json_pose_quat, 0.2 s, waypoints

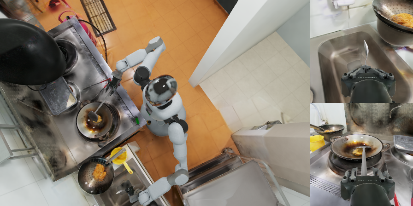R 292 -385 318, 82 28 -50, 33 -95 1, 50. L 646 417 188, 57 -32 -76, -44 -90 5, 3. Camera 146 160 1754, -11 -16 -98, -82 57 0
{"right": {"position": [0.292, -0.385, 0.318], "rotation": [0.078, -0.855, -0.146, -0.492], "gripper": 0.050}, "left": {"position": [0.646, 0.417, 0.188], "rotation": [0.101, 0.915, -0.205, 0.333], "gripper": 0.003}}

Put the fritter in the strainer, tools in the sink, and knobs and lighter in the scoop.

{"right": {"rotation": [0.077, -0.855, -0.145, -0.492]}, "left": {"position": [0.633, 0.438, 0.136], "rotation": [0.052, 0.928, -0.254, 0.268], "gripper": 0.000}}
